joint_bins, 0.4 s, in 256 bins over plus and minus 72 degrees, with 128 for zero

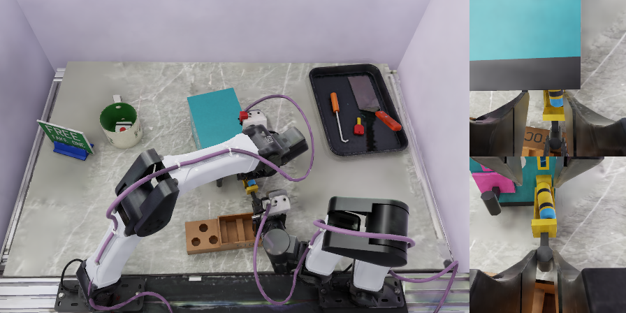R joints 74 101 11 73 58 14, 213 -69 68, 95 26 -15, 26 -97 0, 18. L joints -59 125 107 -62 -37 -70, 295 -41 104, 58 17 -80, 25 -97 -2, 35. Camera -174 22 975, 50 -3 -87, -2 -100 3

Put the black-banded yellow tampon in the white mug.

128 128 128 128 128 128 0 128 128 128 128 129 128 96
